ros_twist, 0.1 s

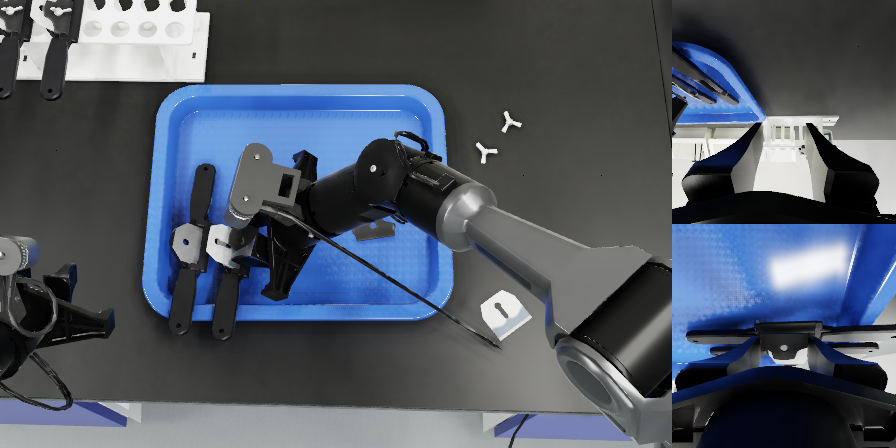R 281 93 45, 1 66 -75, -98 17 13, 42. L 217 280 117, 72 -8 -69, 10 100 -2, 38. Camera -3 0 846, 35 0 -94, 1 -100 0

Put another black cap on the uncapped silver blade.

right_twist: {linear: {x: -0.009, y: 0.022, z: -0.004}, angular: {x: 0.07, y: -0.06, z: 0.20}}
right_gripper: {position: 0.038}
left_twist: {linear: {x: 0.000, y: 0.000, z: 0.000}, angular: {x: 0.00, y: 0.00, z: 0.00}}
left_gripper: {position: 0.039}
